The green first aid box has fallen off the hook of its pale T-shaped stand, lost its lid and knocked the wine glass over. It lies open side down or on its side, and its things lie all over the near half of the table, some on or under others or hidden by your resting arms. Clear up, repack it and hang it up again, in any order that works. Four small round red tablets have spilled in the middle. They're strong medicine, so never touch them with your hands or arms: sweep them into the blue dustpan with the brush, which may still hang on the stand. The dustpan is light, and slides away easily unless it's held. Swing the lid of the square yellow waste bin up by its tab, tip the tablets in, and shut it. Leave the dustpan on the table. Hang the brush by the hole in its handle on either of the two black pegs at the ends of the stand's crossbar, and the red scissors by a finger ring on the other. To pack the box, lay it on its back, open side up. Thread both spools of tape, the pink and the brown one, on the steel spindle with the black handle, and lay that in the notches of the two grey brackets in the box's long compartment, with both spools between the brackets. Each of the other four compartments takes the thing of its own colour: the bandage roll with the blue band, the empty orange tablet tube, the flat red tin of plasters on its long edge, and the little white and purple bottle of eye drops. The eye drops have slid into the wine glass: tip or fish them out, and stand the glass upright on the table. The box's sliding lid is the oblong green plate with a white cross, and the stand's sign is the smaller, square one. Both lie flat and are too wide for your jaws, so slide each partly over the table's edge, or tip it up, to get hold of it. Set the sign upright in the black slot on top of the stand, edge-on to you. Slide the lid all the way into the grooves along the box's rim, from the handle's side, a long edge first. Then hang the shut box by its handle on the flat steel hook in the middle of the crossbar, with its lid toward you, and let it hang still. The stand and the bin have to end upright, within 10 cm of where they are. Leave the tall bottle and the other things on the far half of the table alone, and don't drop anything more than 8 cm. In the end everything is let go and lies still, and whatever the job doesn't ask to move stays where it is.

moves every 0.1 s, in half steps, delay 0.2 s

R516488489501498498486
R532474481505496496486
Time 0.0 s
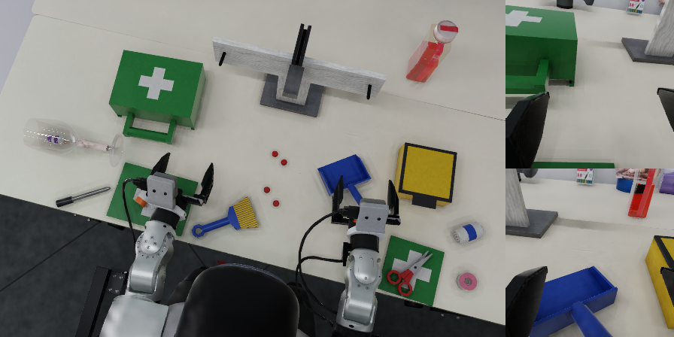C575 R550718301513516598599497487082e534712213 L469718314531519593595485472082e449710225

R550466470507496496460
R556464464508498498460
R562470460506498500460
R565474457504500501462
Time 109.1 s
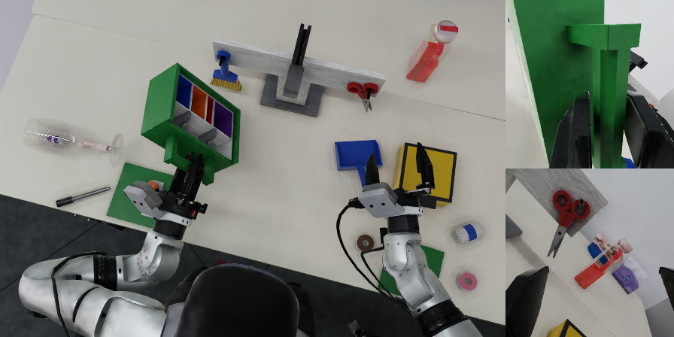C575 R557694308498499600571430500080e572679223 L476693308532494594565428473019e421690256

L547532491462512475490
L550528492460514476490
L548528495460514476490
L548532495456514477490e523518514
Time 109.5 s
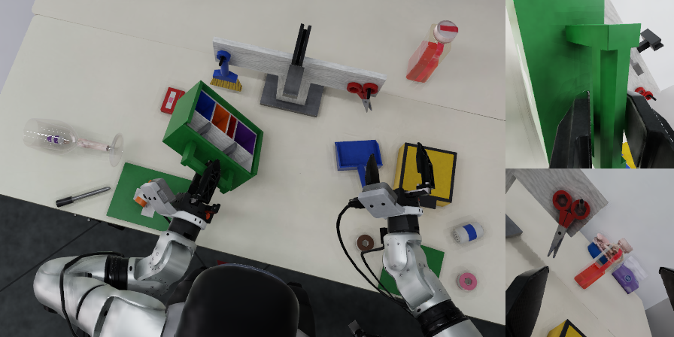C575 R557694308498499600571430500080e572679223 L483699307538509592552416487019e425694258

L548538493452512478490e524518512
L546540493451512482490
L545540491451512487490
L537542492452510491490
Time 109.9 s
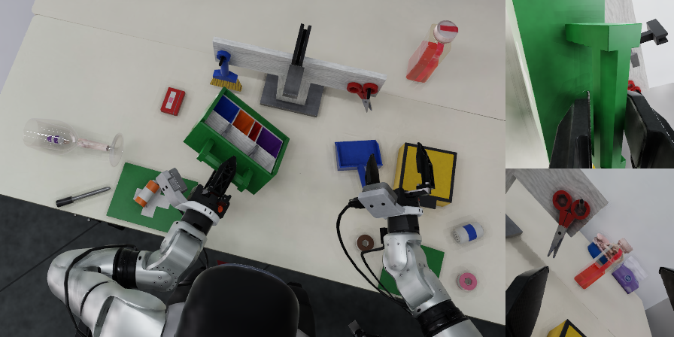C575 R557694308498499600571430500080e572679223 L491700309546518587535406501019e429696261

L535542490454512492490
L528542490459512495490
L528542488462512498490
L519536484469508502490e512516490
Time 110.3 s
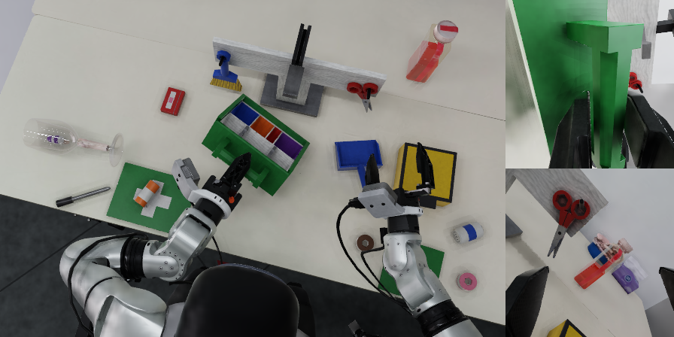C575 R557694308498499600571430500080e572679223 L497702310552529580526405518019e433698265

L510534483479506506490e507516488
L504528484486506508490
L501526487490504509490
L499526488488504510490
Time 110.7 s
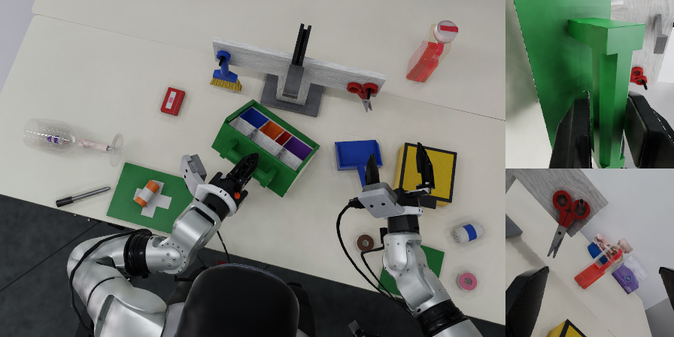C575 R557694308498499600571430500080e572679223 L499703310555534577524406525019e434699265

L499526488488504510490
L499528488488504510490
L498528486488504508490
L498526486490504509490
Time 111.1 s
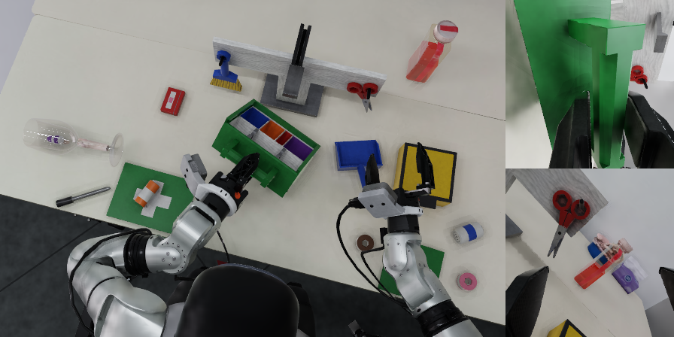C575 R557694308498499600571430500080e572679223 L500703310555534576524406525019e434699265

L498542486490502509490
L499558488490502509490
L499560488490502509490
L496562487486504510490e500520465
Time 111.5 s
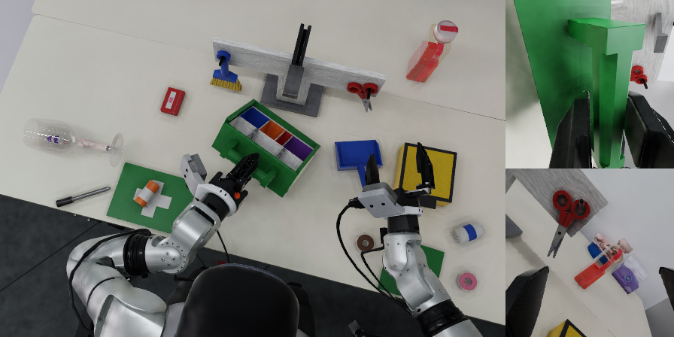C575 R557694308498499600571430500080e572679223 L500704310555532577522405523019e434700263

L496558485483504513514e502522464
L496548485483504513500
L490534486492502508500
L489518489502500499492
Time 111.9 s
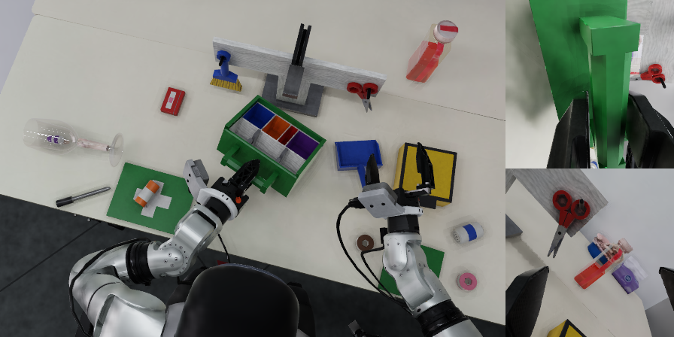C575 R557694308498499600571430500080e572679223 L499714307555542572530409530030e434702258

L487530483502500499490e490510455
L489532482502502499494e493512452
L490528486
L493522490
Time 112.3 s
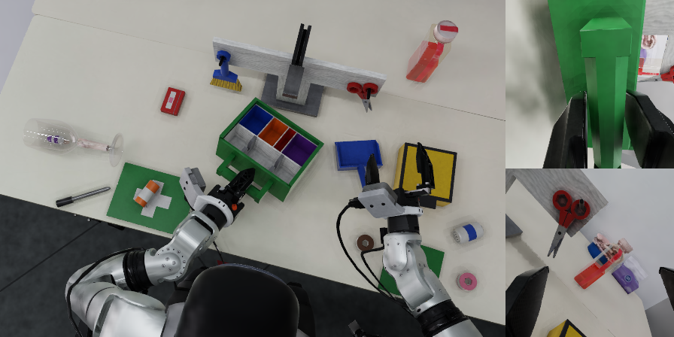C575 R557694308498499600571430500080e572679223 L497720305554542573529410531023e433703253

L496516493
L496516493e503508472
L497516490e506510469
L496514493
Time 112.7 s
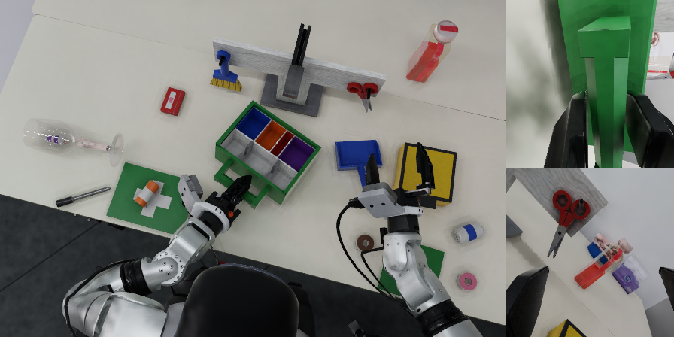C575 R557694308498499600571430500080e572679223 L495723304554541573529409530023e432704248

L501506496
L501506496
L500510494
L500512492e509508475
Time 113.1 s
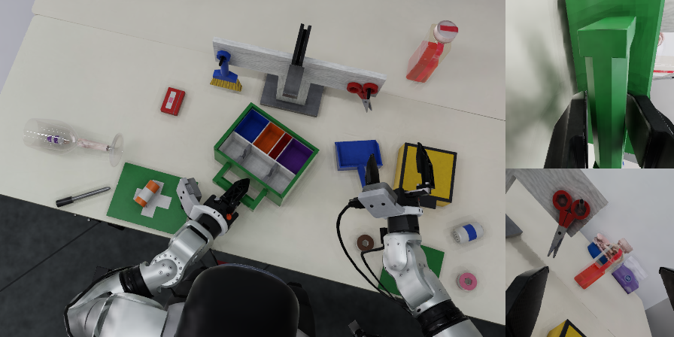C575 R557694308498499600571430500080e572679223 L495726304554541573530409529023e433705244

L502510491e513510472
L501502496500500500511
L503496497502502501511
L503496495500502500507
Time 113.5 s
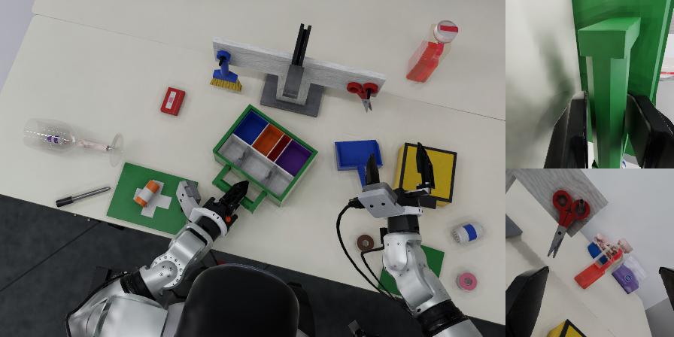C575 R557694308498499600571430500080e572679223 L494728303554541573529409529027e434706242

L504498493
L504498493
L503500495
L503502495
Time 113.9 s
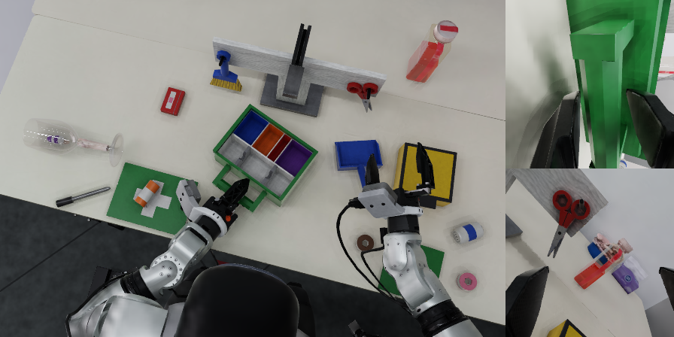C575 R557694308498499600571430500080e572679223 L494727303554540574529409529033e434706241

L501502496
L501502496
hold
hold
hold
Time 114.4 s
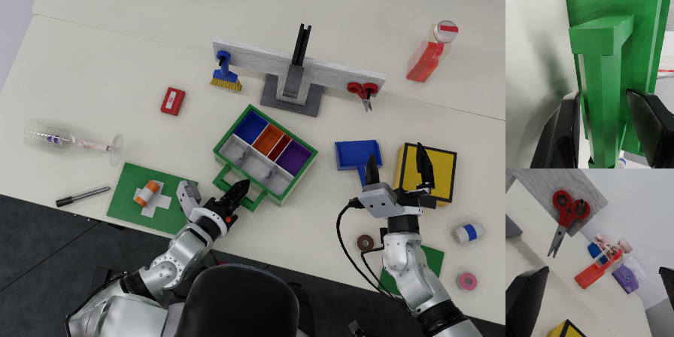C575 R557694308498499600571430500080e572679223 L495728303555541573529409529033e433706241

hold
L486490481
L471482462
L456470452505502505500
L451460458513504511500
L450464477527512524500e455450465
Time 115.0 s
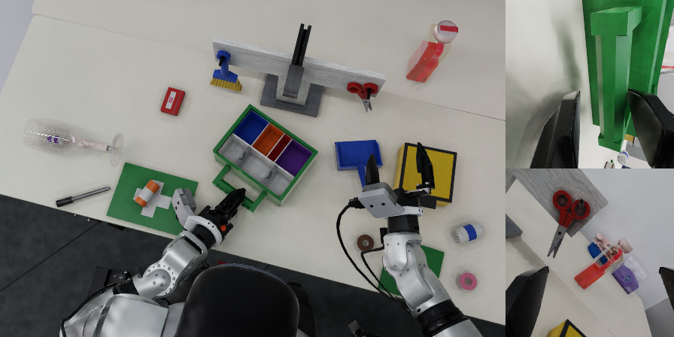C575 R557694308498499600571430500080e572679223 L490727296555544571531410531033e429702237

L451470495538520533500e460450482
L448480508543526544505
L444486509543530548505
L442488508541530551500
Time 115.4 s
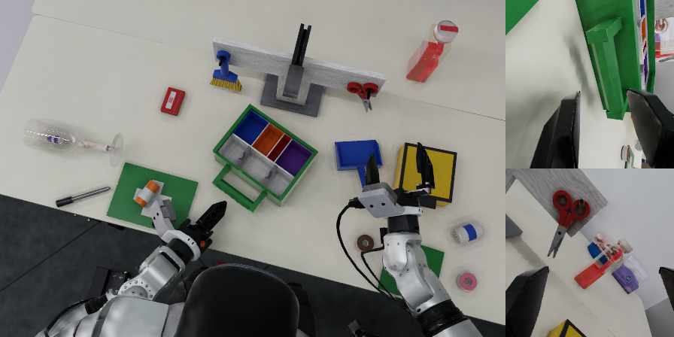C575 R557694308498499600571430500080e572679223 L481723293555542572550414512035e421693232

L438490509539530551500
L437490511535530552500
L437488513533532553500
L433488514532532553500
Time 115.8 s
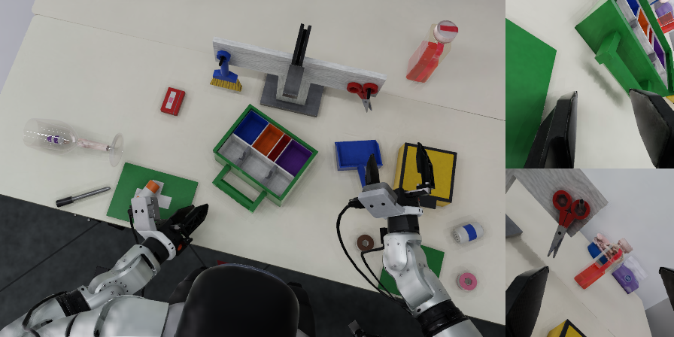C575 R557694308498499600571430500080e572679223 L471722292556545570573434484038e415680235

L432486517532532553500e490426517
L431486519528532555500
L429484522526534557500
L432486523519532555500
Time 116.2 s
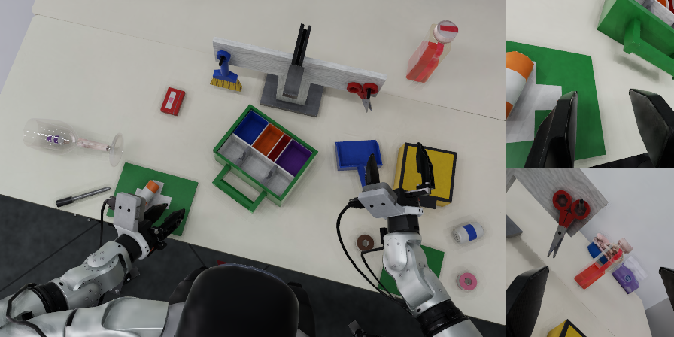C575 R557694308498499600571430500080e572679223 L459723291553555565585463462038e412666238

L433488527516528551500
L440496523510522545500
L443502518507520542500
L460502513505510526500
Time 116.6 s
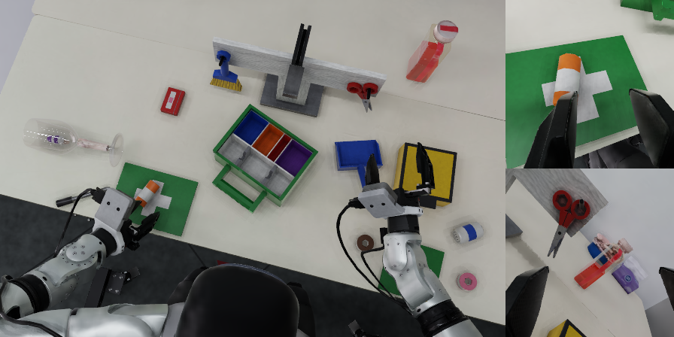C575 R557694308498499600571430500080e572679223 L449723292546567559583491445038e413657240

L475498513504504515500
L486496510504500505500
L488496510
L488498510
